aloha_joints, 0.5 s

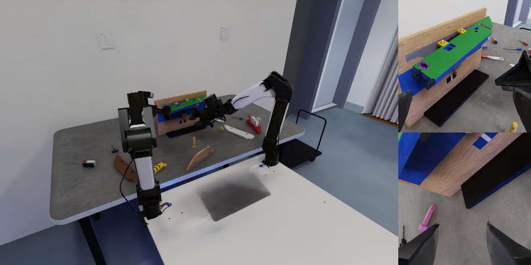R joints 38 83 45 9 10 66, 361 -65 132, 76 37 -53, -20 -64 -74, 39. L joints -15 68 47 4 37 10, 339 108 247, 58 -77 -27, -79 -61 5, 88. Camera -577 430 666, 75 -43 -49, -50 -87 0
[-0.261, 1.195, 0.824, 0.068, 0.643, 0.170, 1.00, 0.659, 1.448, 0.788, 0.151, 0.170, 1.154, 0.45]

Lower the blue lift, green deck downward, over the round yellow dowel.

[-0.254, 1.205, 0.813, 0.127, 0.674, 0.195, 1.00, 0.567, 1.617, 0.668, 0.801, 0.180, 1.294, 0.45]
